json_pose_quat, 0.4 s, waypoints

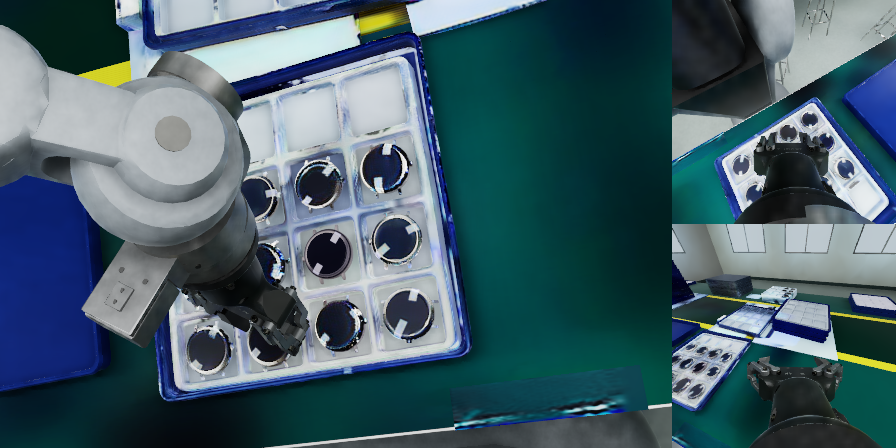R 296 -344 166, 77 21 -60, 27 -96 1, 102. L 179 54 32, -30 19 -94, 53 85 0, 51. Camera 114 -225 697, 22 29 -93, -12 -94 -32
{"right": {"position": [0.296, -0.344, 0.166], "rotation": [0.058, -0.886, -0.125, -0.443], "gripper": 0.102}, "left": {"position": [0.179, 0.054, 0.032], "rotation": [0.171, -0.270, -0.946, -0.050], "gripper": 0.051}}

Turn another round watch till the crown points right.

{"left": {"position": [0.212, 0.055, 0.050], "rotation": [0.087, -0.270, -0.958, -0.028], "gripper": 0.050}}
